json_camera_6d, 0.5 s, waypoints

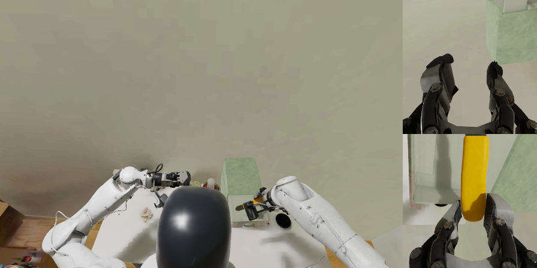R 261 299 927, -21 41 89, -34 -88 33, 32. L -60 206 917, 99 7 11, -13 61 79, 43. Camera 1198, 1 -69 -72
{"right": {"position": [0.261, 0.299, 0.927], "rotation": [-0.918, 0.232, -0.320, -0.337, -0.883, 0.327], "gripper": 0.032}, "left": {"position": [-0.060, 0.206, 0.917], "rotation": [0.016, 0.793, -0.609, -0.129, 0.605, 0.785], "gripper": 0.043}}

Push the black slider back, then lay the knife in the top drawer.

{"right": {"position": [0.253, 0.303, 0.929], "rotation": [-0.896, 0.276, -0.349, -0.395, -0.854, 0.338], "gripper": 0.000}, "left": {"position": [-0.060, 0.206, 0.917], "rotation": [0.014, 0.794, -0.607, -0.142, 0.603, 0.785], "gripper": 0.044}}
